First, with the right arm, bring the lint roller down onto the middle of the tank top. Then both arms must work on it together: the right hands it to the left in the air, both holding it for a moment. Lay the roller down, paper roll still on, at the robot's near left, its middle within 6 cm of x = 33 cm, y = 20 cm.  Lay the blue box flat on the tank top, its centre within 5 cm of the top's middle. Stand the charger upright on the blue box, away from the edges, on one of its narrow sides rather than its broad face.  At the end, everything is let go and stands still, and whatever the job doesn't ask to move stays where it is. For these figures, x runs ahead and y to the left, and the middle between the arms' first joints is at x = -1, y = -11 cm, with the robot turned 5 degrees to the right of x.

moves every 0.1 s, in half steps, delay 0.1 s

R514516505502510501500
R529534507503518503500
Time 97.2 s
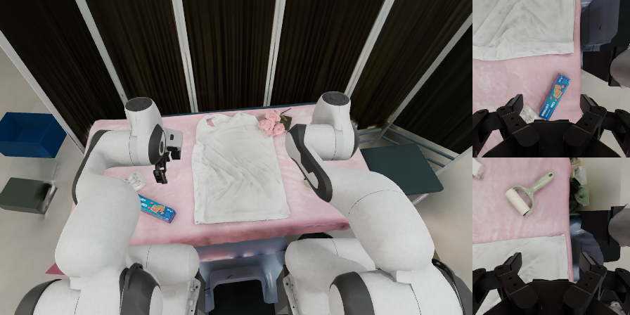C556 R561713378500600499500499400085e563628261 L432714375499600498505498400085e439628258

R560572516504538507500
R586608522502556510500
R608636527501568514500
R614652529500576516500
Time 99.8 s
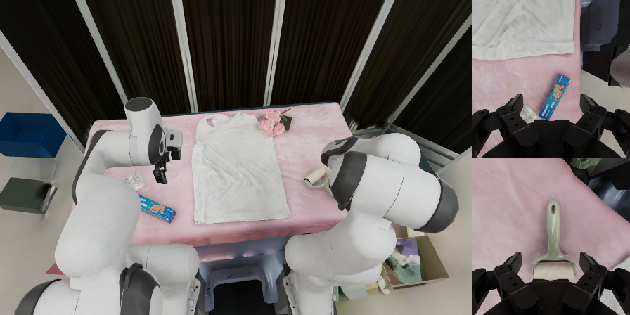C556 R603763391489599513420500440084e570621310 L432714375499600498505498400085e439628258

R525562452500498498481
R531592435498496499487
R525600442498496499486
R518596456495496497495
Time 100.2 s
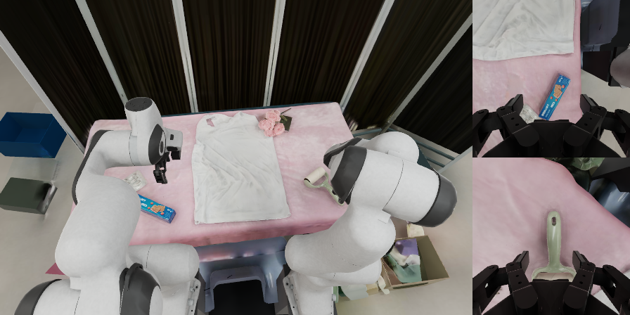C556 R606770385489598515420500440064e572622314 L432714375499600498505498400085e439628258

R509574477
R501554498
R497540511
R495534514
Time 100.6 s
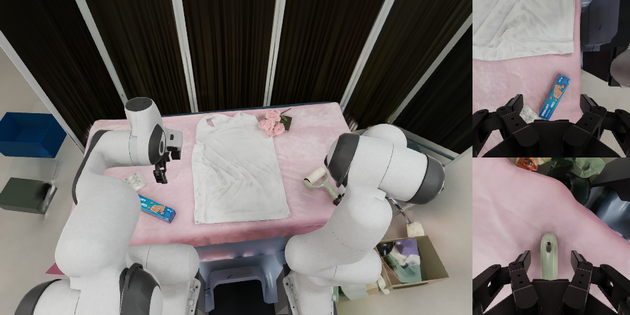C556 R608780380490599513421500439060e573626326 L432714375499600498505498400085e439628258

R499524511
R500516506
R503508505
R503502505
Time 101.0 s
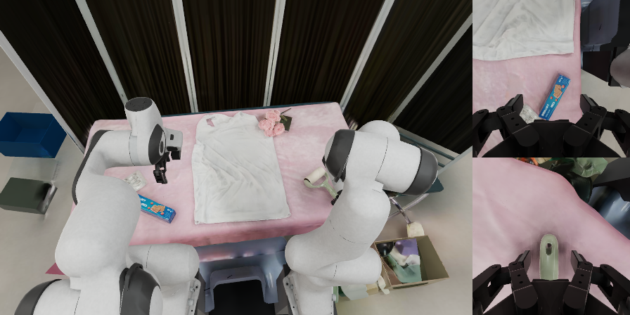C556 R607784381490599513421500438060e573628330 L432714375499600498505498400085e439628258

R501500504502502501460
R501500504500502502460
R500500502500500502460
R500500502500500502460
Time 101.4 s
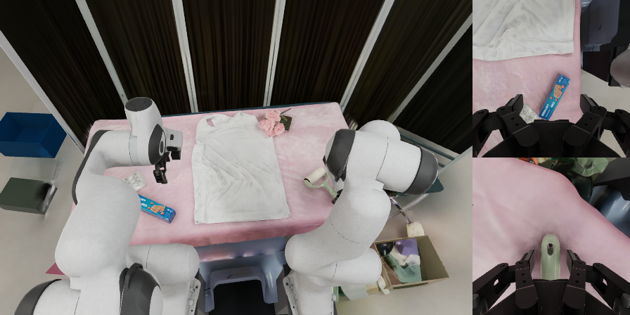C556 R608784381490599513421500439042e574628331 L432714375499600498505498400085e439628258

R498500500500500500463
R498502500500500500473
R498502499500500500473
R498502499500500500473
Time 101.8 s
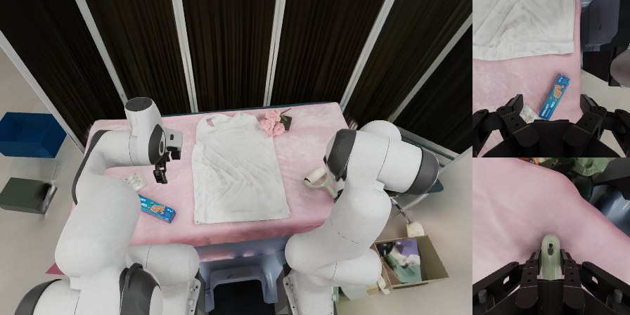C556 R608784382490599514421500439027e574628331 L432714375499600498505498400085e439628258

R498502499
R498502499
R498502499
R498502499
R498502499
R498502499
R498502499
R498502499
R498502499
R498502499
R498502499
R498502499
R498502499
R498502499
R498502499
R498502499
R498502499
R498482500
R496460501
R473424509498496500490
R447390517500494502490
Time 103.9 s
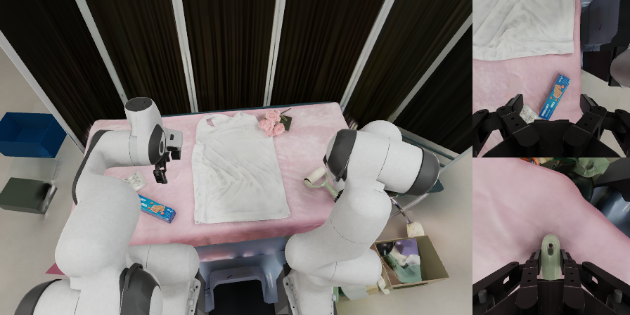C556 R609783382491599513422501437027e574627329 L432714375499600498505498400085e439628258

R392388531501490504490
R349400540501486504490
R323430544499482502490
R313458545496478501490
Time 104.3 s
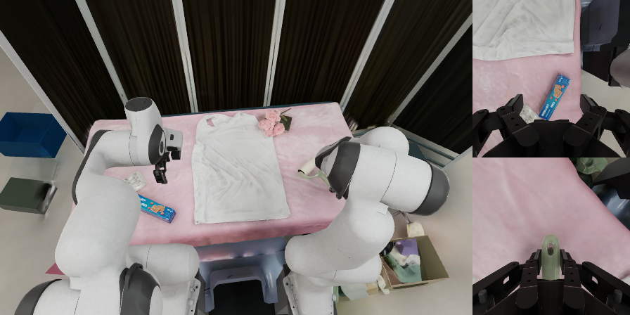C556 R598770390491599512427501432027e570623317 L432714375499600498505498400085e439628258

R318478546496478499490
R326488548494478500490
R334490554493478498490
R340492561493478498490
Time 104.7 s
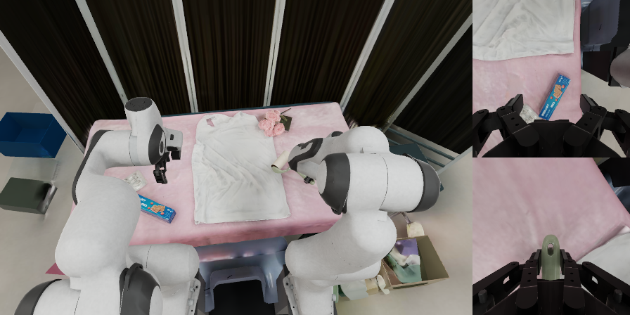C556 R570766398490599510437502422027e564622315 L432714375499600498505498400085e439628258

R341496565493478496490
R341500566493478496490
R344506568492478494490
R344510570492478494490
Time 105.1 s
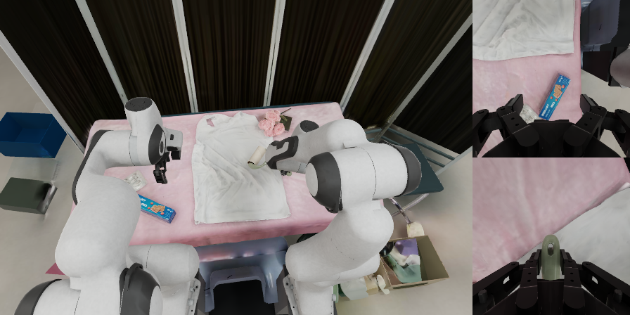C556 R545765408490599508448502414027e559624321 L432714375499600498505498400085e439628258

R356530567492480494490
R366550565492482494490
R407564550494490493490
R445572534494494493490
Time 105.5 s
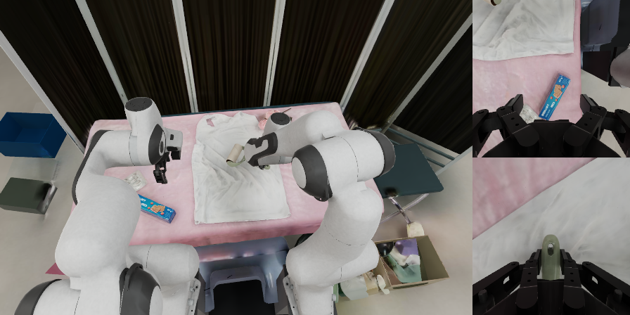C556 R523768416490599506460501409027e553628331 L432714375499600498505498400085e439628258

R479560522497500495490
R496546517
R501532514
R503524512
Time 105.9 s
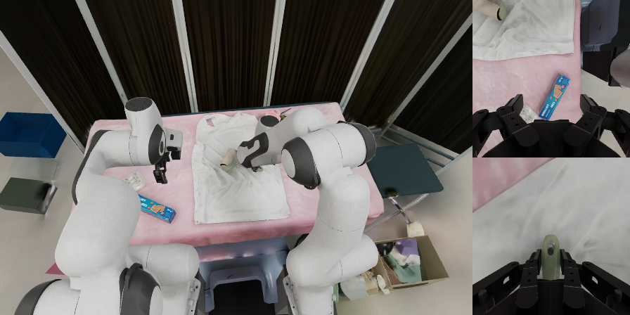C556 R518777419491600502462498408027e550634341 L432714375499600498505498400085e439628258

R504516509
R504512507
R503508505
R503506505
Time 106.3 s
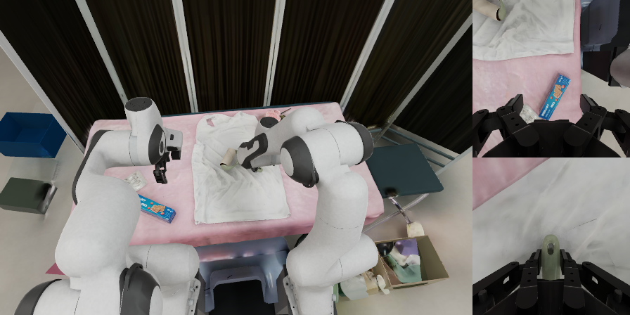C556 R517779419491600503462499408027e549635342 L432714375499600498505498400085e439628258

R505504505
R505504503
R505502503
hold
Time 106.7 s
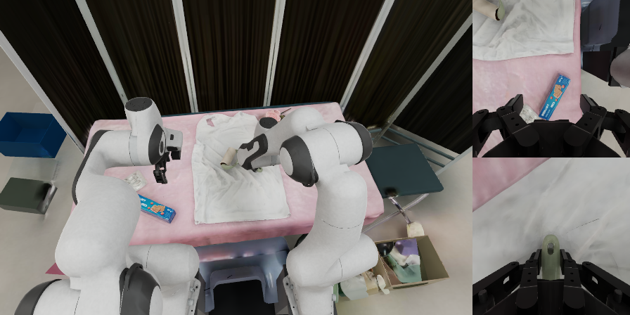C556 R518780420492600503461500408027e549635343 L432714375499600498505498400085e439628258

hold
hold
hold
hold
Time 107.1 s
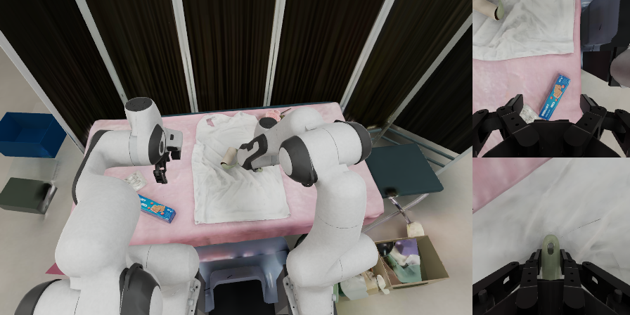C556 R518780420492600504460500408027e549635343 L432714375499600498505498400085e439628258

R495476497 L513506519502504493500
R489452497500498500490 L524512537505506486500
R446418489501490504490 L551528580503514470492
R404386481502482508490 L574542614500520459492
R364372468500476510490 L588554645494524450488
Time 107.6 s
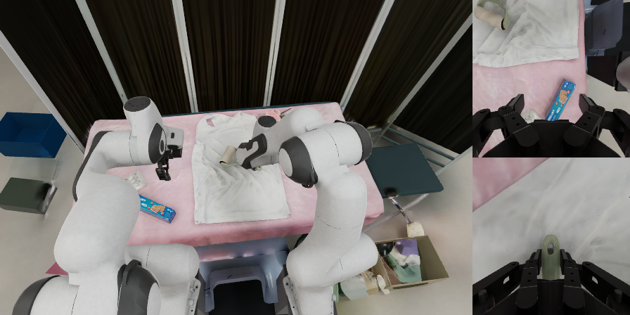C556 R515777421492600505462501408027e548634341 L437715380506600502502502400079e438626262

R339370460501472514490 L593564664490526445494
R360394459499478513490 L596572676486528446490
R388418464497482511490 L597580680486530446494
R437450472496490507490 L599594665488528453490
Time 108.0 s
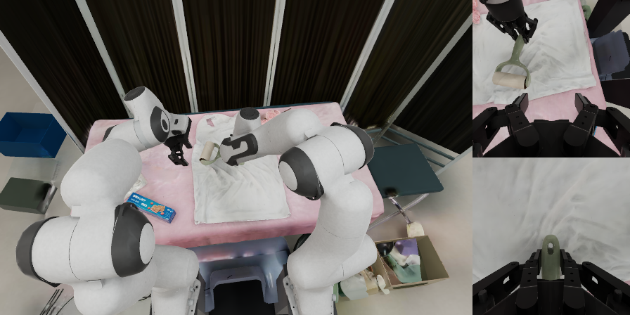C556 R493762418486599506474503403027e547630333 L451721399534594499490502401068e434621287

R473468482495496505490 L601606648487526458495
R494480485495498503490 L585600600489520472500
R499482486495500503490 L567590562492514484500
R499482486495500503490 L541556533494508491500
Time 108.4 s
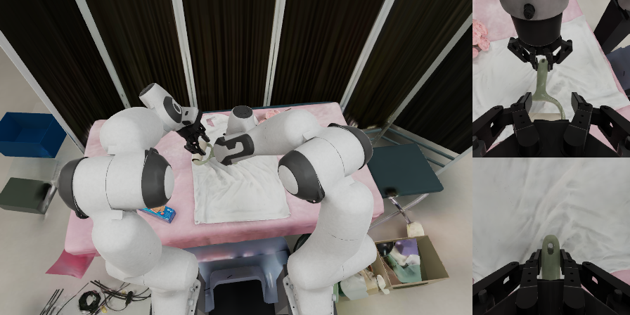C556 R488759417485599506477503403027e546630332 L465735417550586491480501402060e438623316

R499482486495500503490 L523524519499506494500
R499480488495498503490 L512504514
R498482490 L505496511
R499486494 L504498509
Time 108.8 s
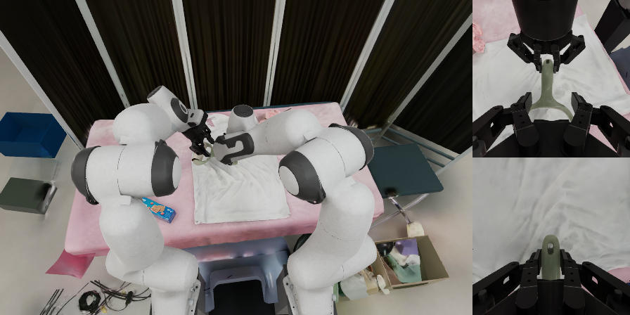C556 R488758416484599504476500403027e546629331 L468740419551585488478499402060e440626323

R499494496 L506500507
L505502505
R501504498 L503504503
R502506500 L500504502
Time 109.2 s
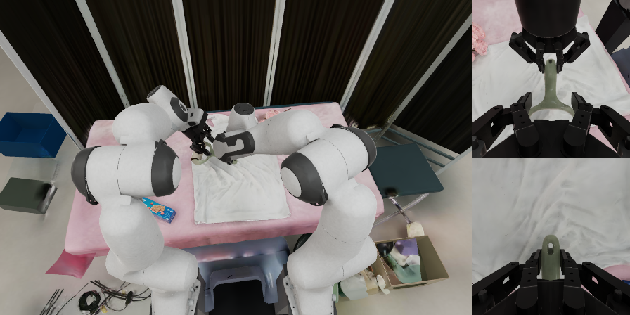C556 R488756416483599504477500403027e547629330 L469739419552584488478501403060e440626323

R502506500
R502506500
R500506500
R500504500
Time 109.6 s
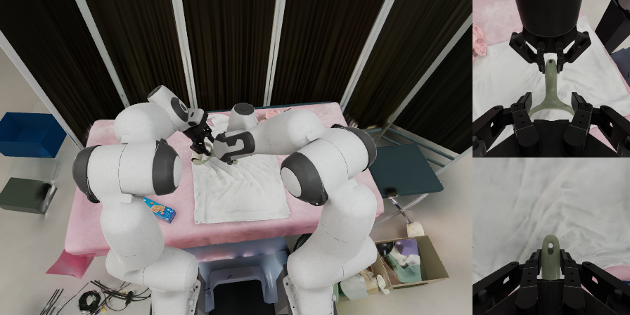C556 R488756415484599503478500403027e547629330 L469740420553584488477500403060e440626324

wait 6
L513518495
L527534491
L540556488
R497500503 L550572485
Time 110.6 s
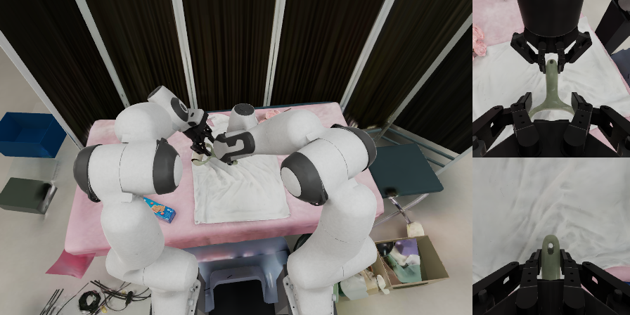C556 R488756415484599503478499403027e547629330 L470741420554583487477500403060e440627325

R497500503 L545570489
L534558489
L523544492
L517534494
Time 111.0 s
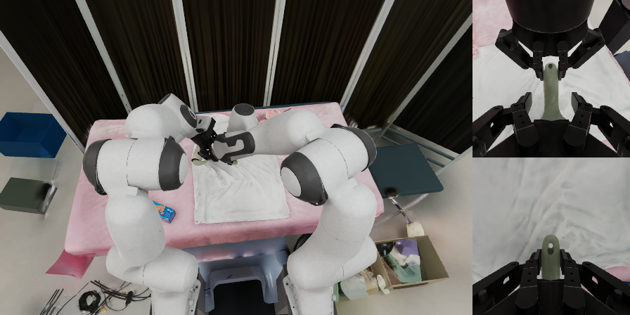C556 R488756415484599503477500403027e547629330 L476750418554583486476498403060e443629329

L511524495
L507518496
L505512497
L503510497
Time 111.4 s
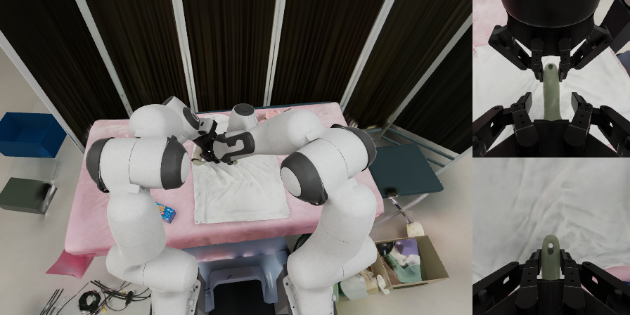C556 R488757415483599504478500403027e547629330 L477752418554583486476499403060e443629330

L503510497503496503460
L503510497503496503460
L505508495503498503460
L503506495502498501460
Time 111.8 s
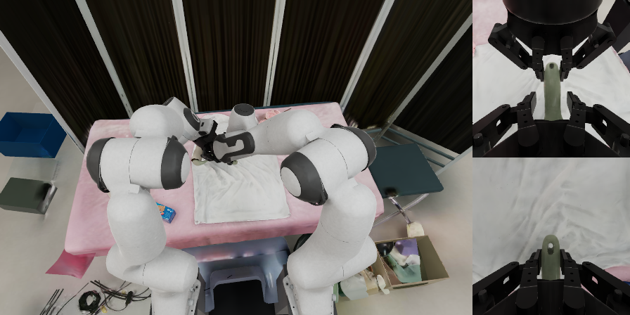C556 R488757415483599504478500403027e547629330 L478753418554583487477499403043e443629330

L503500495500500502462
L500496498500500500471
L500494498500500500472
L500494498500500500472
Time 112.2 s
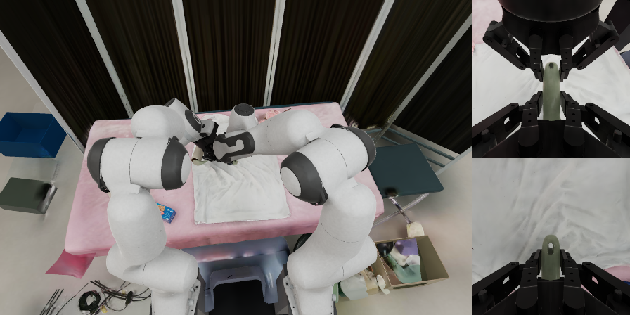C556 R488757415483599504478500403027e547629330 L478754418553584488478500402028e444629330

L500494498
L500494498
L500494498
L500494498
L499496496
L499496496
L501496496
L501496496
L501496498
L501496498
L501496498
L503496497
L503498497
L503498497
L503498497
L503498497
L503498497
R504500499500500500538 L503498497
R504500499500500500538 L503498497
R504500499500500500538 L503498497
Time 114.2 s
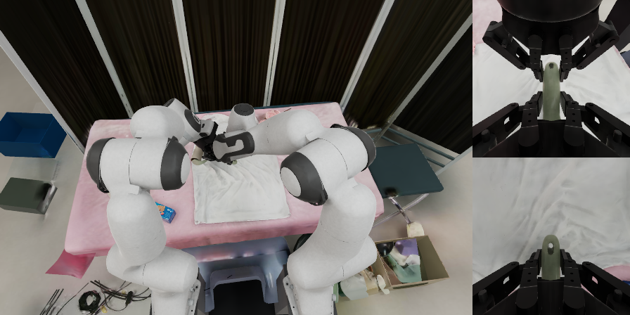C556 R488756416483599504478500403031e547629330 L478753418553584488478500403028e443629330

R504500499500500500530 L496502501
R504492499500500500523 L466510511
R504486499500500500514 L440512517
R506466499500500500511 L390512513
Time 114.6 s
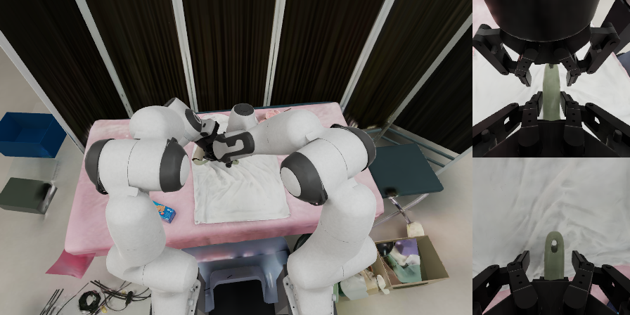C556 R488756416483599504478500403065e547629330 L479752416554583487477500403028e443629329

R505448497500500500507 L352508508
R485424483500502498517 L322506491
R466408469499504496511 L308502476
R430430450499506494511 L310498457
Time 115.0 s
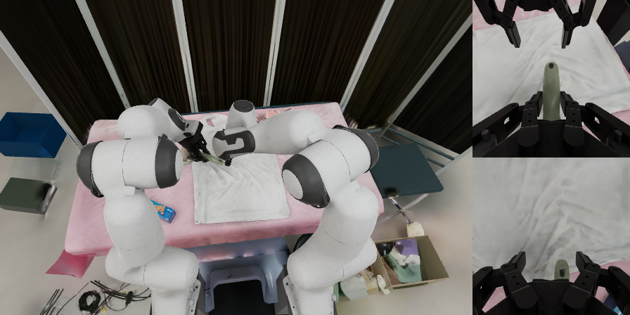C556 R486751416483599504477500403078e547628328 L459753416553584487479498402028e439628329

R403458435498506492500 L315494443
R385492428498506492500 L321494435
R381514427498506490500 L324494433504504499490
R380524433498508490500 L327494434504504499490
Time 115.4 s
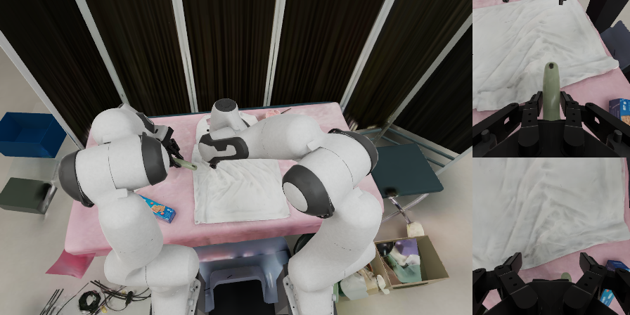C556 R472744407485599504474500403085e545626323 L431752408553584487479498402028e432627326

R378528442498508490500 L325496435504504499490
R377530446498508490500 L323496435504504499490
R376528449498508490500 L320496438504504499490
R374528449498508490500 L317494443504504499490
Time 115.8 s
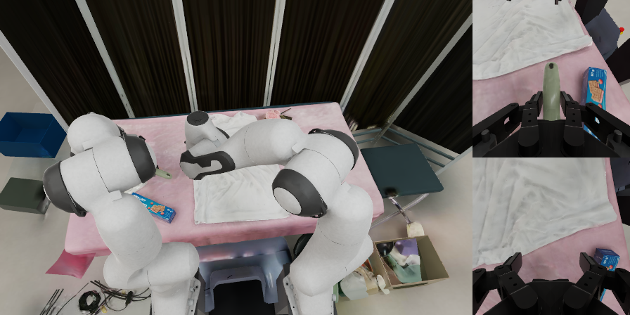C556 R454747395489599503471500404085e538629325 L405750396553584487480498402028e426627323

R372528450498508490500 L313496446504506499490
R370528450498508490500 L310502449502506500490
R368528451496508491500 L306510450500506498490
R366528451496508491500 L308514451498508499490
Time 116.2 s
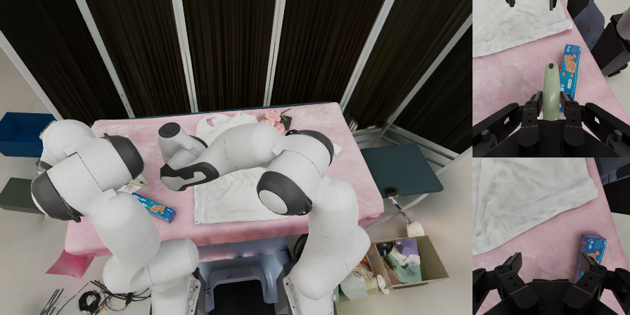C556 R435751385493600502467500406085e529634328 L380747385553584490481500402028e419628322

R364528451498508490500 L309516453498508499490
R365530453498510492500 L339518466498508500490
R363532454498510492500 L366520476498508500490
R377544463498508492500 L414520493498510500490
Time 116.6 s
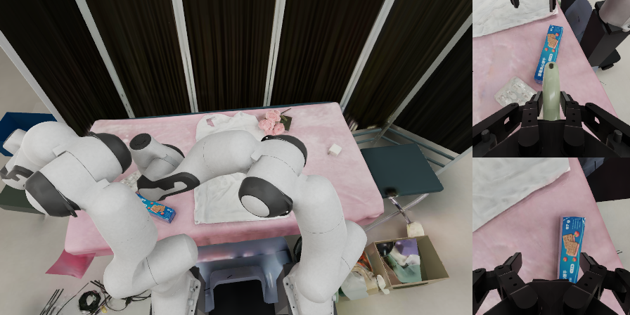C556 R416754375497600500463499407085e518642330 L357746376553584491482501402028e411632327

R390554472500506492500 L445520503498510499490
R426560492500504494500 L465518509498510499490
R452558506 L473518509498508500490
R475540516 L475516508500508500490
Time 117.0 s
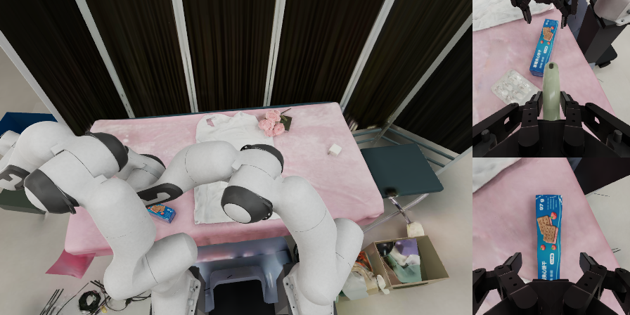C556 R402762368500600499461499408085e507652331 L351746375554584489481500402028e408635329

R488518519 L477516506500506500490
R490500517 L479514505
R491492513 L482512502
R492492510 L488508501
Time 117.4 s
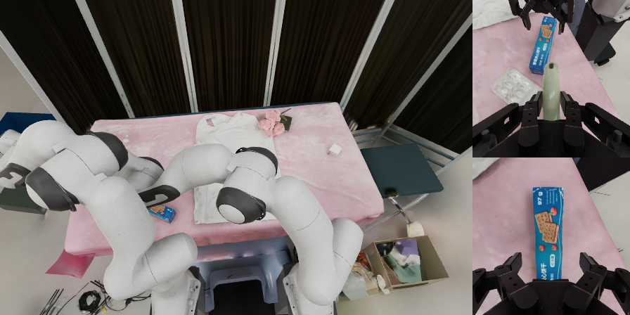C556 R401766369500600498460499408085e504657332 L349748375553584488478500402028e407637331

R496494507 L494502500
R497496505
L502494501
L505494503
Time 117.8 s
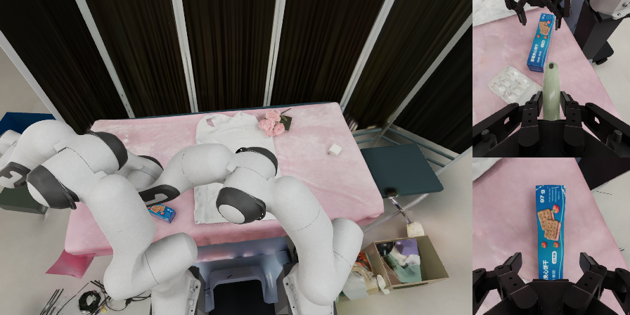C556 R400765370501600500460500408085e504657332 L347749375553584486477499403028e406638333

L505496503
L507496502
L507496502
L506496500
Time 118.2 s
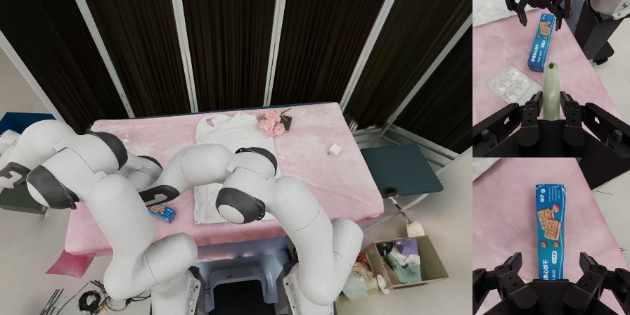C556 R400766370501600500460500408085e504657332 L347749375553584487477499403028e406638333

L504498501
L504498499
L504498499
R507522496 L504498499
R515544492 L506498499
R516572492500500500495 L505500497
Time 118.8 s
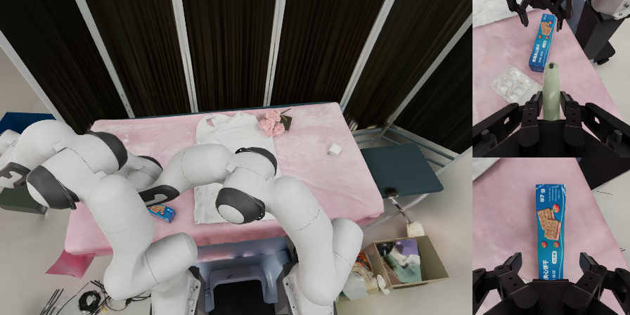C556 R400766370501600500460500408085e504658333 L347748376553584488478500403028e406638333

R517592494500500502495 L505502497
R512582497 L504502499
R507566502
R503546505
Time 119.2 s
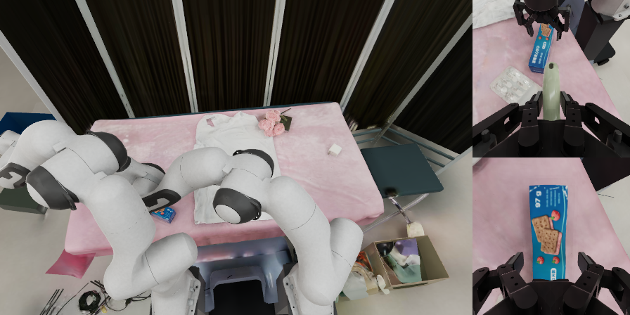C556 R403778368503600498460500408080e502661334 L348748375554583488478500402028e406638332

R500532506503500505500
R500518506503500505500
R500510506503500505500
R500506506503500505460
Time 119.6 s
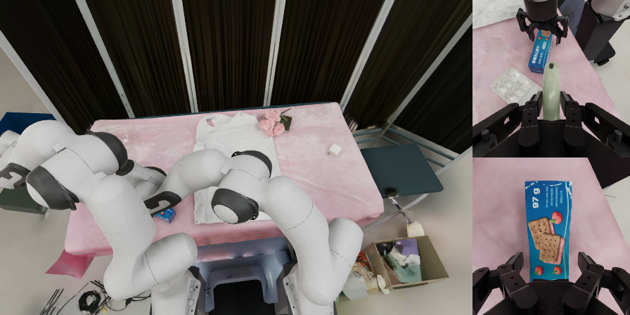C556 R403782368503600498460499408080e501663335 L348748375554583488478500402028e406638332

R500504506505500505460
R500504506505500505460
R500504506503500503460
R503504503503500503460
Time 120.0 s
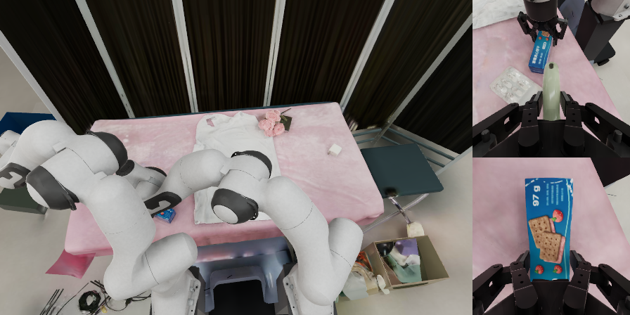C556 R403783369501600499460500408053e501664335 L348748375554583488478500402028e406638332

R504502501502500501460
R504504499500500502460
R504504501500500500460
R504504501500500500460
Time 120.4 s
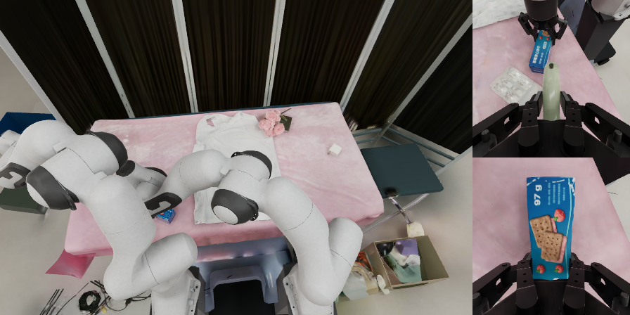C556 R402783369501600500460500408043e501663334 L348748375553584488478500402028e406638332

R504504501
R504504501
R504504501
R504504501
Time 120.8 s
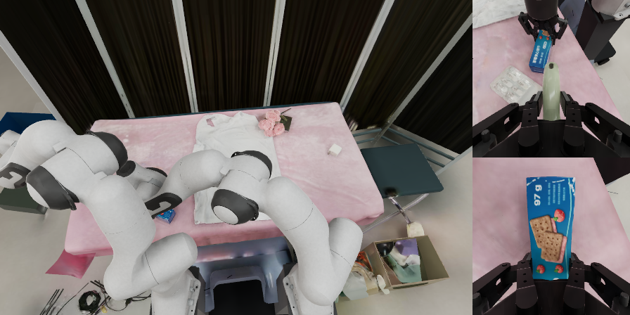C556 R402783369500600500460500408043e501663334 L348748376553584488478500402028e406638332

R504504501
R504504501
R504504501
R504504501
R504504499
R504504499
R504504499
R504504499
R504504499
R504504499
R504504499
R504504499
R504504499
R504482501
R506460500
R532426519
R559392537
R598390562
R633400578
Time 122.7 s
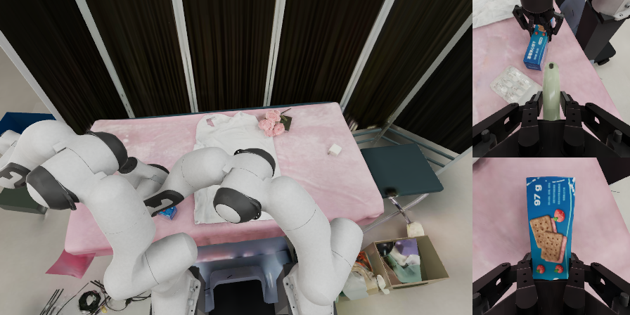C556 R406778373500600502459502409043e504659334 L348748376553584488478500402028e406638332

R657428584493496498490
R667454584494496500490
R662470581494496501490 L522504497
R656476579494496501490 L544508493
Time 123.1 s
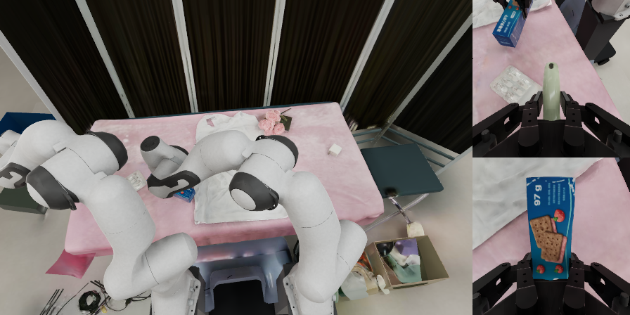C556 R428770390502600502458503409043e516648337 L348748376553584488478500402028e406637332

R649476578495494503490 L594516489
R646472579495494503490 L636520484
R642472580497494505490 L670524478
R640472582497494505490 L689524473
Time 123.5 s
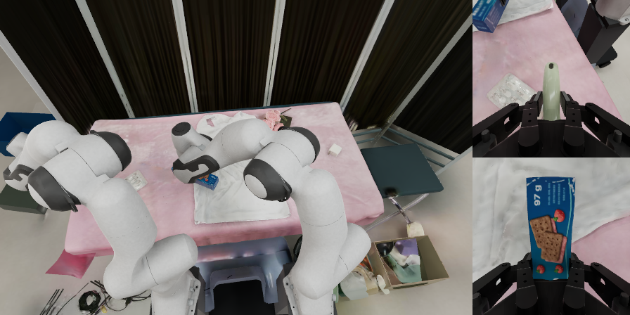C556 R452770405503600501458502409043e526643340 L360752375554583487478499402028e411634329

R638474583497494505490 L696522468
R636476583497494505490 L697522465
R630488583497494505490 L693526464
R624500582497494505490 L690530467
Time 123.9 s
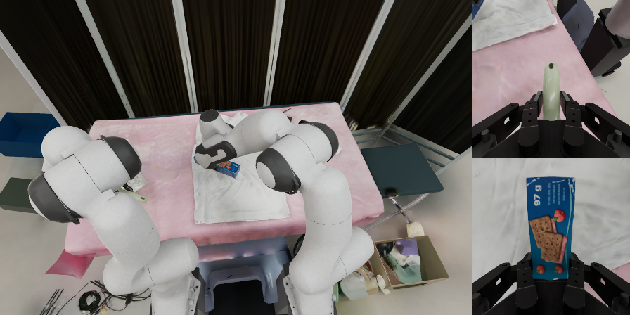C556 R476770420503600501458502409043e535641343 L388757373553583486477498403028e420627320

R590518562497494505490 L670558472
R557534546497494505490 L651584477
R516538523496494507490 L601596483
R488536509496494507490 L557598490
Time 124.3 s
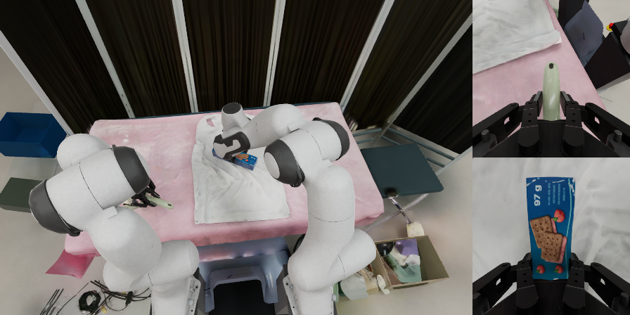C556 R494774430503600502458503409043e540641347 L413766369553584487477499403028e426623313

R476528504496494507490 L518580498
R474522504497496505490 L497566505
R473508507497496505490 L492554508
R475500508497496505490 L493548512
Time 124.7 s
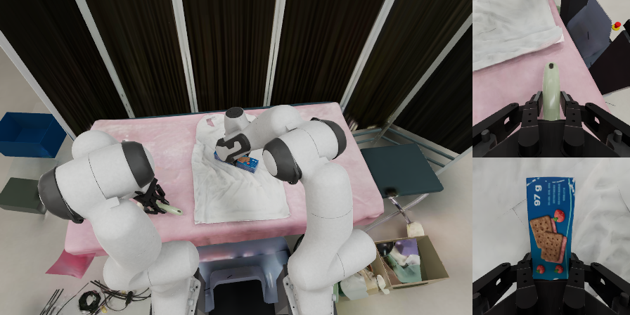C556 R495779430502600501458502409043e539644350 L419776366552584487479499402028e426625319

R475500508497496505490 L493536514
R475500508497496505490 L492526516
R475500508497496505490 L492518518
R475500508497496505490 L490514519
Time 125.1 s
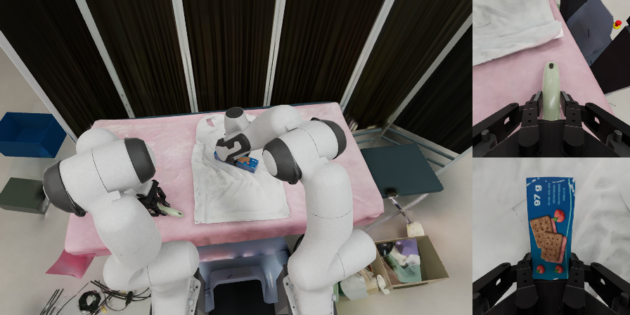C556 R495779430502600501459502409043e539644350 L419779366552584487479498402028e426627323

R477500506497496505490 L492514518
R481500505 L492514516
R488500501 L493514514
R496500499 L496510507
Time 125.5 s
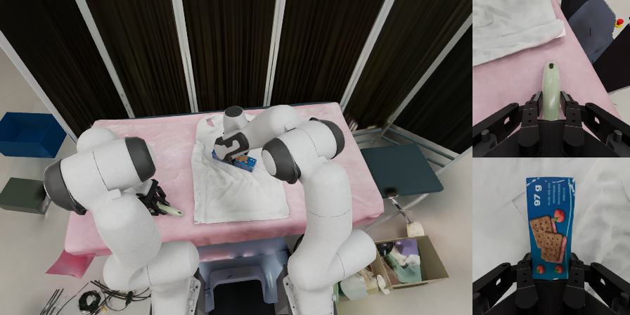C556 R492779431500600501460501408043e539645351 L419780367553584488478500402028e426627324

R501500496 L499506504
R503500495 L499504502
R503498495
R503498495
